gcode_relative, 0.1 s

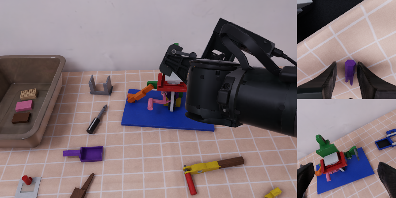R 381 -80 222, 79 -13 -60, -36 -89 -28, 100. L 118 459 21, 9 -7 -99, 51 86 -1, 32. Camera 14 18 543, 68 2 -73, -1 -100 -3

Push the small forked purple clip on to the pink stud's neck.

T1 G91 G1 X0.0 Y0.0 Z0.0 A0.0 B0.0 C0.0 S100.4
T2 G91 G1 X-0.1 Y-0.4 Z-0.1 A0.0 B0.0 C0.0 S32.8
